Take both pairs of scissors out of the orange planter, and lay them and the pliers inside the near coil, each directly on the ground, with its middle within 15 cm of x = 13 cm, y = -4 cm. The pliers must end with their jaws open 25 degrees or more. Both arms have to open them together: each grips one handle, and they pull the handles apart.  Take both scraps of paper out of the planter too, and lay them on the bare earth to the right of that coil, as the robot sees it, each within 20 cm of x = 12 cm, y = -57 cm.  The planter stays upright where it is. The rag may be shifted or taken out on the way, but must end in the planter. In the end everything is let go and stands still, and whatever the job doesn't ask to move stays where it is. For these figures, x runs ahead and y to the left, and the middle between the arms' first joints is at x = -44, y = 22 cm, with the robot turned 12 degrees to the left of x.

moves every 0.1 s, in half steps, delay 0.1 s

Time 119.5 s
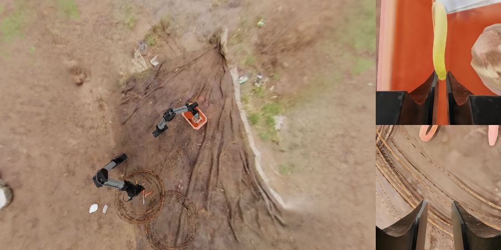C577 R370844133531578446420552530025 L536832355564569465429534438008

L494350447500508503492
L494378387501518506493
L498404337501528506493
L498438298501534508492
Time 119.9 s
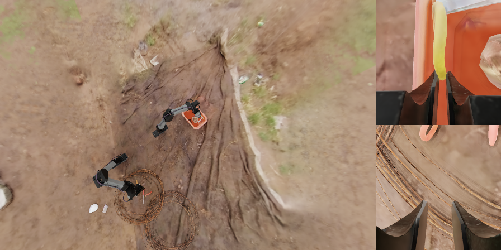C577 R370844133531578446420552530025 L538819349562569463427534441008

L495464293502534510492
L481482307504530511492
L472488321504526511493
L466484329505524509492
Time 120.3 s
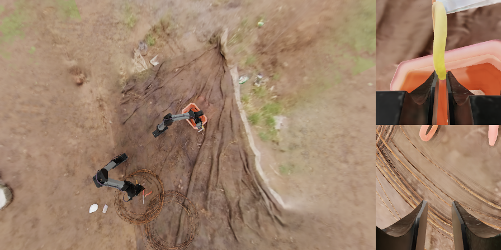C577 R370844133531578446420552530025 L540817316550570449414532460008

L462478328506524505492
L452480330507526503492
L446480331507526501493
L440482339506526499492
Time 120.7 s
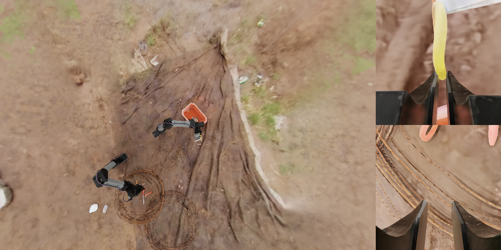C577 R370844133531578446420552530025 L535820286535573442406528478008

L435484342507524498493
L424482346507524498493
L417480351507526495493
R509494515498492496500 L407478358507526495493
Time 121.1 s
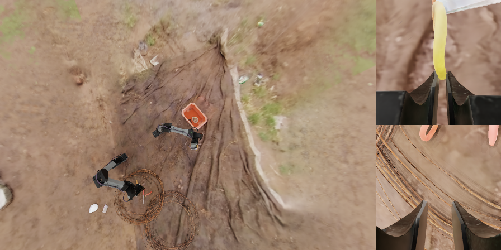C577 R370844133531578446420552530025 L524823259521575438403525498008

R515488530499486492500 L400476363505526494493
R528476561495470483500 L391476371505524494493
R539464588493458477500 L384476373505526494493
R554438618488442464500 L375478384505526494493
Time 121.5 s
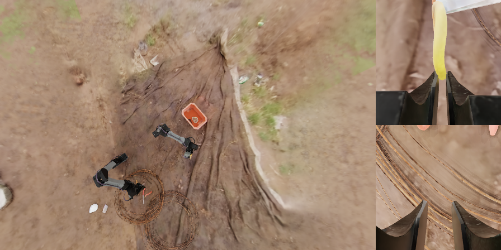C577 R371846138535579450419552526025 L507825235507577437405524519008

R568412629482432452500 L370478390505526494493
R563402641479424447500 L362480404505526494493
R555402645479422447500 L357478410503526493493
R539408639477426448500 L351480421503526493493
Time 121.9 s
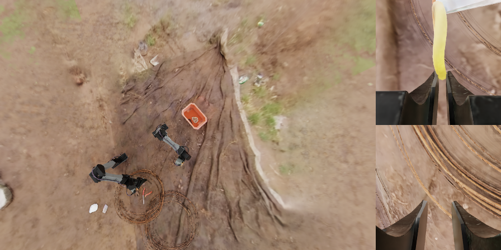C577 R377839159560571463424565501025 L485827215494579439411523539008

R529414633476430450500 L347480428502526491493
R516422621476436453500 L343480440502526491493
R509426610478442454500 L341482449501526493493
R506430595480450458500 L345480463501524493493
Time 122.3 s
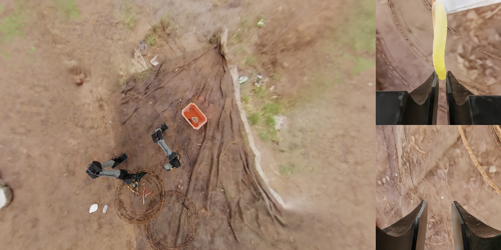C577 R379832181581556485442577473025 L455829201480581445423522560008

R502434584480454461500 L353480472499522492493
R502442568482462465500 L366480484499520492493
R500448557484468469500 L377480490499518492493
R501458540487478474500 L393478496496514492493
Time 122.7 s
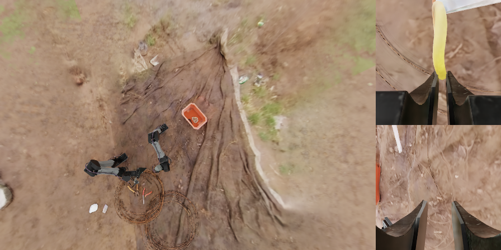C577 R379827190588547497455581463025 L433830197472582450434521572008

R501462524489484478500 L403478499496512492493
R502466514489490481500 L420478500496508492493
R501470511488492483500 L432476499495506493493
R500472510490492484500 L447476499495504493493
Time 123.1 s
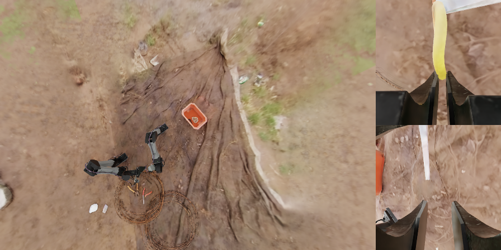C577 R379826193590544501460582460025 L415831195467583455444521580008

R500472510490494484500 L458478502497502495493
R501474508491494485500 L476478504497498495493
R503480505493496489500 L489476504497494495493
R504488501497498495500 L499476504497492495493
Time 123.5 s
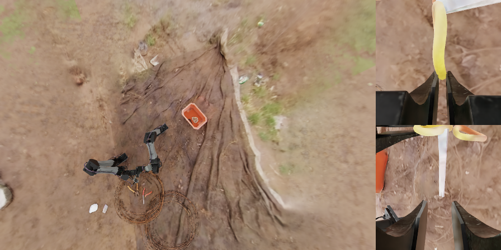C577 R379823194592540502465583456025 L410831195465583456448521582008

L499476504497492495493
L499476504495492496493
L499476504495494496493
L497478503495494496493
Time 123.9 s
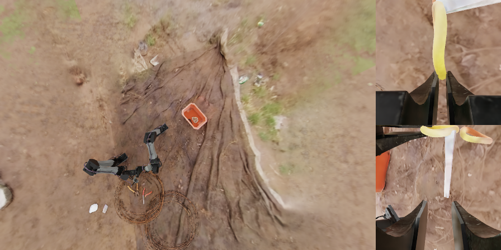C577 R379822194592538502467583455025 L410831195466583456446522582008

L499482502495496496493
L499494502
L502502501
L502506501
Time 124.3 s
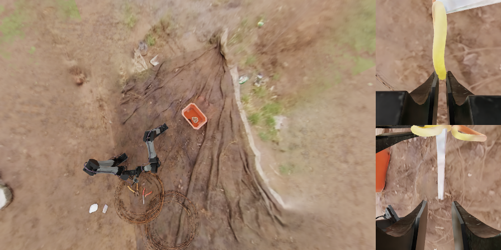C577 R379822194592538502467583455025 L410828196469583453445525580008

hold
hold
hold
hold
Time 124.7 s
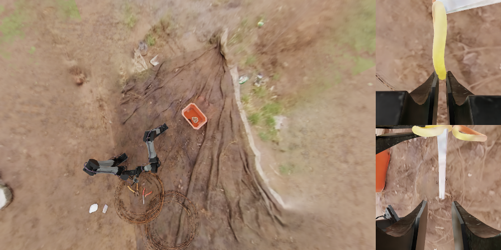C577 R380822194592538502467583455025 L410828196469583453445525580008

R515498497498502493500
R531494497496502486500
R548506498497502485500
R558522498497504487500
R555526496500504490500
R554516490500506490500
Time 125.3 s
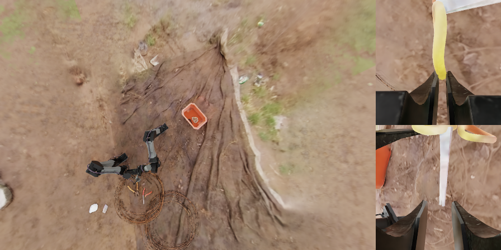C577 R384827198593536506471583453025 L410828196469583453445525580008

R551504485499508492500
R545506485499510494500
R534504486501508496500
R521506486501510498500
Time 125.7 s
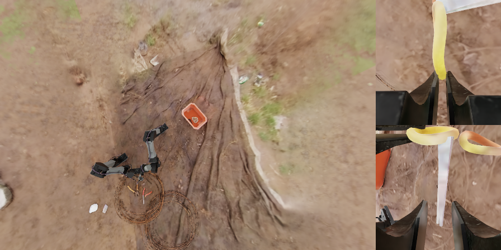C577 R390829199594534507473583452025 L410828196469583453445525580008

R515504484501510498500
R514500483501510498500
R514500483503508497500
R514500483501508498500
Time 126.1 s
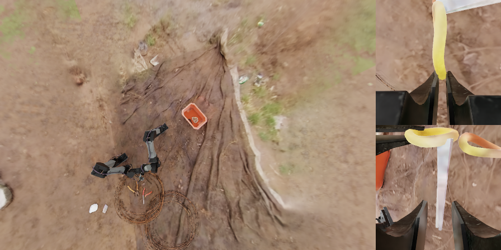C577 R390830199594534507473583452025 L410828196469583453445525580008

R513500484501508498500
R511502486501508498500
R506502489501506498474
R503502493501504498474
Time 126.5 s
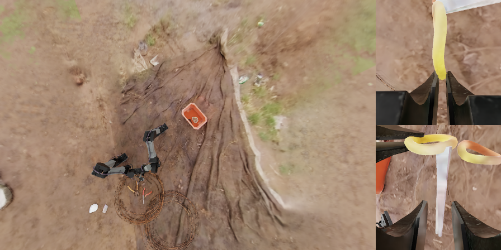C577 R391830197594534505472584453019 L410828196469583453445525580008

R504498495500502500488
R503498497
R501498496
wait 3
L499500502502500501523
L499500502502500501523
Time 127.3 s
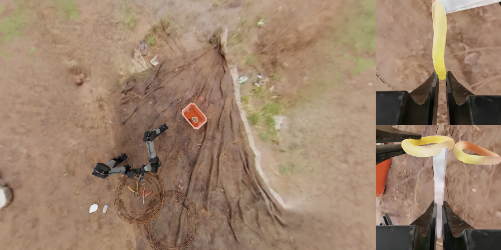C577 R392830197594534504472584454004 L410828196469583453445525580009

L499500502502502501519
R496504505
R495506503 L505486509
R495506503 L512472517
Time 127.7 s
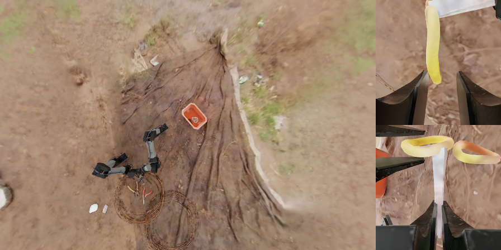C577 R392829196594533503472584454004 L410828196469582453445525580030

R493506502 L523448532
R495506503 L529424541
R494508485499502502496 L535404546497500500510
R495510468496504502496 L535396546496500499510
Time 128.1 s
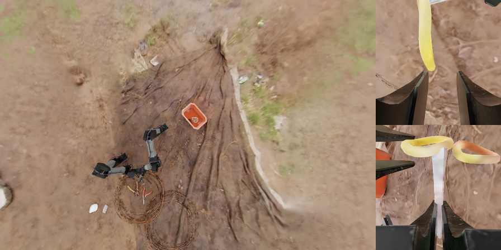C577 R392829196594533503472584453004 L411825200468583455445523581032

R496512438492510504496 L530406542498500499514
R497516408489514504496 L526420544500500500508
R500518372485520506496 L523432542501502498512
R501518352482522506496 L521438540501502498508
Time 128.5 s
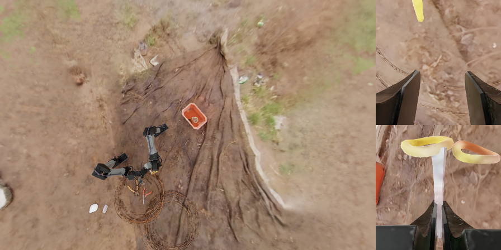C577 R392830186594534495468582452004 L415813204468582453445524580048

R494522338478522508496 L519440533500502500510
R487524335477522510496 L517444529498500499506
R471530335478520511496 L512456523
R461532338480520512496 L509464518
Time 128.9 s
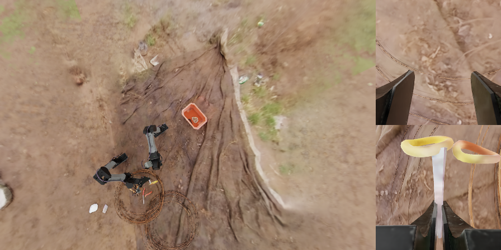C577 R391832158590535475457575449004 L418808208468583454445523580060

R448534342482520513496 L507470511
R441532347482518513496 L507470508
R432532352483518515496 L508470506
R425534354483518515496 L508470506
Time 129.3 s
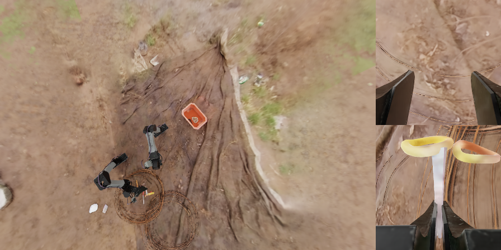C577 R382836130583536457445567450004 L418807209468583455445522581060

R411536362485516516496 L507474503
R405538367485516516496 L505484504
R394540373486516517496 L502494501
R390540378489516517496
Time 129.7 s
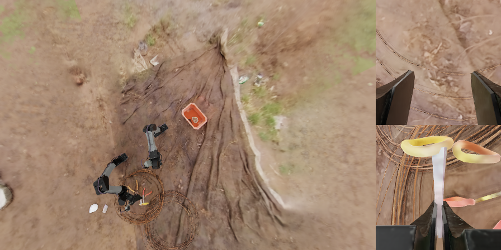C577 R364840102571537440431556454004 L419803210469583453445525580060

R387542386489514517496
R387546388490514515496
R413578417493508512496
R440608444497504510496
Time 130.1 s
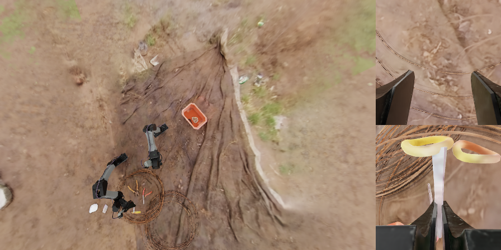C577 R347845084560538430422548459004 L419803210468583453445524580060

R476622478501496506496
R498612493496494502496
R509570492490492497496
R514536486484492495496
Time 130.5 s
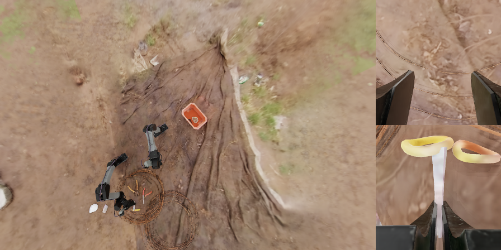C577 R339866081555546430418545465004 L419803210468583453445525580060

R511522483485494493496
R511530493489494494496
R510526498493494497496
R507520503497494497496
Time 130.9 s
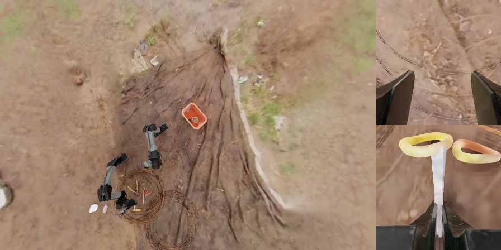C577 R340870079557540428419544461004 L419803210468583453445525580060

R508516506
R505516507
R507516508500496497520
R505516507501496498520
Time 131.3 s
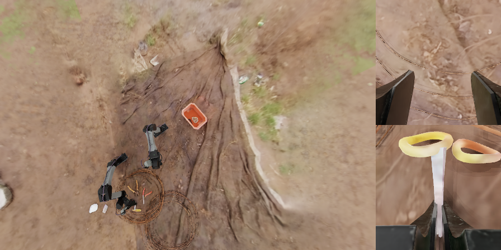C577 R340870078557540428419544461005 L419803210468583453445525580060

R505514507501496498517
R502520510
R494514521
R484508533
